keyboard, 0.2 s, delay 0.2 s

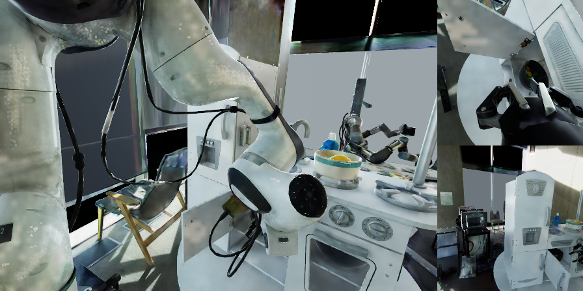R 134 377 546, -4 67 74, 69 -51 50, 55. Camera 699, 1 24 97, 100 -3 0

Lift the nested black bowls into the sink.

> d2 f7 w1 i3 e1 l1
